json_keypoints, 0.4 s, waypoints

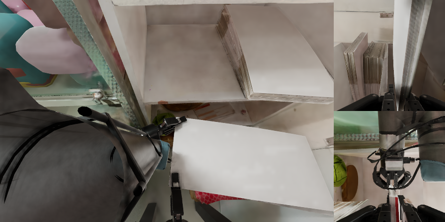R 327 77 -36, 100 -2 0, 0 0 100, 13. L 529 29 -37, 38 -92 -1, -1 0 -100, 13. Camera 346 110 410, 46 -4 -89, -5 -100 2
{"right": {"points": [206.8, 79.2, -36.5, 326.8, 76.7, -52.6, 326.7, 76.6, -19.7]}, "left": {"points": [483.3, 139.7, -35.7, 529.1, 28.9, -53.0, 529.4, 28.8, -20.0]}}

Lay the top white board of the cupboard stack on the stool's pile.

{"right": {"points": [211.3, 77.0, -48.5, 331.3, 74.0, -58.6, 331.2, 74.0, -38.0]}, "left": {"points": [487.4, 140.4, -46.3, 533.1, 29.5, -57.3, 533.3, 29.4, -36.9]}}
